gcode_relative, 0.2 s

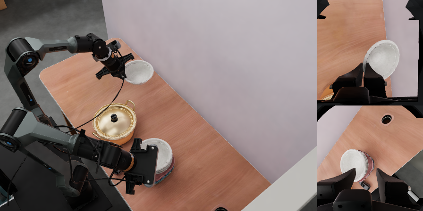R 193 -269 150, 45 -2 -89, -66 -68 -32, 56. L 373 152 115, 37 -8 -93, 90 -24 38, 8. Camera -38 -667 1086, 36 49 -79, 81 -59 0

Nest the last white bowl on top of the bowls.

T1 G91 G1 X-13.1 Y-24.1 Z4.4 A-0.1 B-0.1 C-6.1 S59.9
T2 G91 G1 X-8.6 Y-19.9 Z18.9 A-0.1 B0.0 C-3.4 S5.9
